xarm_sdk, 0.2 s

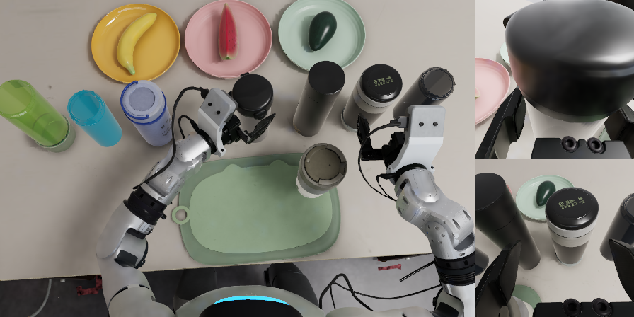R 346 -236 217, 90 6 -43, 3 -100 -7, 82. L 401 -25 151, 64 -75 -19, -76 -65 3, 65. Camera 76 16 939, 27 0 -96, -1 -100 0
right.set_servo_cartesian([346.1, -235.9, 217.1, -170.2, -64.4, -7.2])
right.set_gripper_position(843)
left.set_servo_cartesian([400.7, -24.7, 151.5, 171.4, -79.2, -40.7])
left.set_gripper_position(676)

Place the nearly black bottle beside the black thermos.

right.set_servo_cartesian([346.1, -235.9, 217.2, -170.2, -64.4, -7.1])
right.set_gripper_position(850)
left.set_servo_cartesian([418.7, -40.7, 130.6, 177.4, -77.5, -41.1])
left.set_gripper_position(251)
